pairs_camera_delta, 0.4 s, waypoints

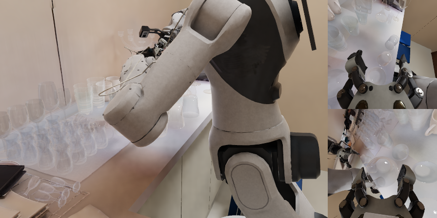R -63 -228 1399, -53 77 -37, -28 25 93, 93. L -13 -94 1168, 23 8 97, 96 -20 -21, 94. Camera 509, -1 -94 -35

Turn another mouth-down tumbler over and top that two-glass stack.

R: position x=-21 y=+3 z=+77 rotation rx=+26.0 ry=-7.3 rz=-2.9 grip=-30 | L: position x=+40 y=+37 z=+37 rotation rx=-22.0 ry=+1.9 rz=+16.5 grip=+1
